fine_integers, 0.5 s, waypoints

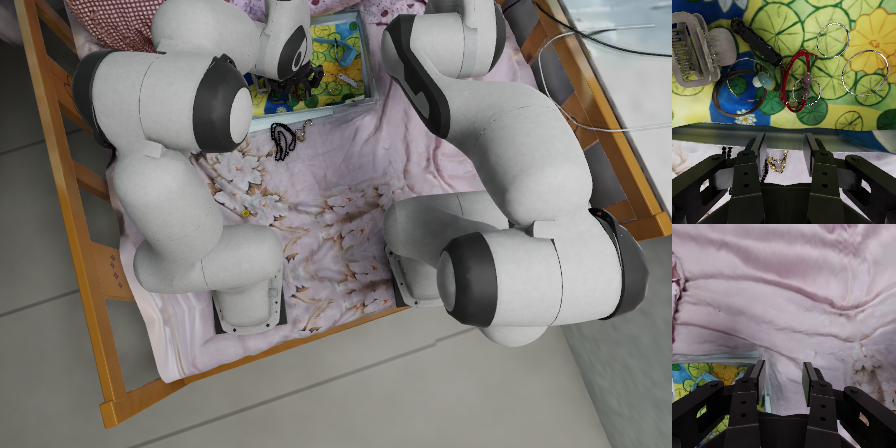R 340 -249 274, 0 0 -100, -100 4 0, 34. L 416 31 81, -19 2 -98, 3 -100 -3, 34. Camera -102 9 1214, 15 -2 -99, -14 -99 0
34015,-24896,27447,-21756,22661,21,3381,41618,3059,8119,-31022,-541,2903,3419

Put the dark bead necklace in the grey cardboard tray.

34028,-24890,27445,-21776,22640,28,3362,29527,9047,5723,-31350,-1447,2866,3435
